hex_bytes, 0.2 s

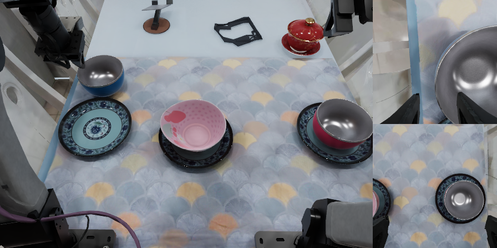R 269 252 357, 1 89 46, 100 0 -1, 90. L -295 463 521, 1 97 22, 100 -1 -1, 34. Camera 553, -1 82 58, 100 1 0

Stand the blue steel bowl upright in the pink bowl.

8008008008008008000007FF7FB8F4800800800A05
